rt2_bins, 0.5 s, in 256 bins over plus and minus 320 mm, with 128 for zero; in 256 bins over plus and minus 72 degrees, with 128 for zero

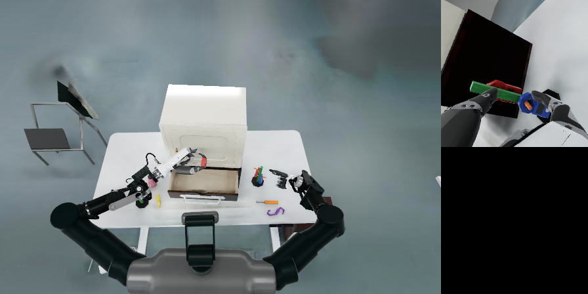R 515 -316 117, 55 77 -31, 21 -49 -85, 40, tips 10 108 204, 8 174 212, -5 121 139, -23 127 137, -41 133 146. L 353 16 455, -13 -98 -14, 90 -18 39, 29, tips 4 109 200, 6 167 204, 14 120 137, 31 123 129, 49 129 136. Camera -140 -47 1267, 57 0 -82, 2 -100 1

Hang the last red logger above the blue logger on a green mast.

0 128 128 128 128 128 128 135 128 128 128 128 128 128 128 128 128 128 128 128 128 128 128 128 128 128 128 130 128 255 128 128 128 128 128 128 128 128 128 128 128 128 128 128 128
